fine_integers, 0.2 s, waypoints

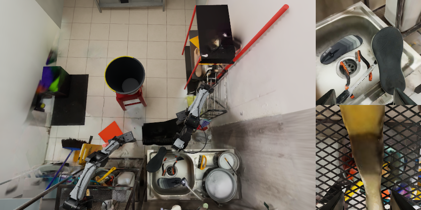R 315 -584 233, 26 -10 -96, -31 -95 1, 42. L 214 73 223, 52 -63 -58, -80 -59 -7, 53. Camera 119 -26 1382, -20 8 -98, 37 93 0
31548,-58375,23279,30192,-4763,4177,4180,21411,7308,22335,22208,-11679,11997,5268

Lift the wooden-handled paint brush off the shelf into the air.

31857,-58355,22784,30293,-4373,4228,3714,21414,7302,22346,22204,-11676,12001,5133
